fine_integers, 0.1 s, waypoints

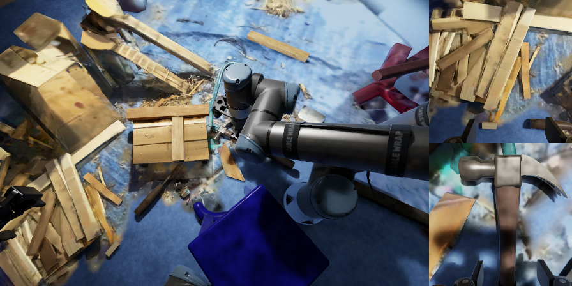R 328 -279 72, -19 -7 -98, 37 -93 -1, 61. L 399 316 332, 20 6 -98, 31 -95 0, 75. Camera 144 -11 783, 30 -21 -93, -60 -80 -2
32786,-27927,7178,30345,5901,-3182,6074,39929,31579,33191,-30572,-4801,-3290,7488

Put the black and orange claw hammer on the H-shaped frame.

32653,-27950,6295,30324,5810,-3182,6088,39874,31669,33178,-30552,-4820,-3201,7484
